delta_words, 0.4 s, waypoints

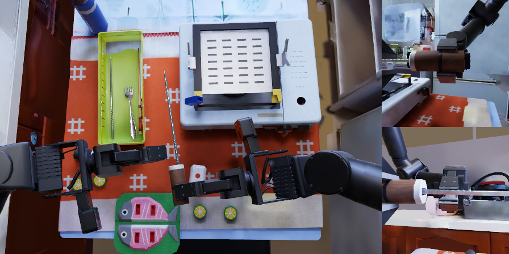R -30 643 -6, -98 -9 -15, -9 100 -2, 30. L -79 645 68, 98 12 17, -12 99 -4, 14. Camera 843, -2 98 19, 100 2 0

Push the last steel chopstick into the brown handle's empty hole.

R close 30 L left 51 down 30 away 29 tipnear 3 cw 1 tipleft 25 open 1
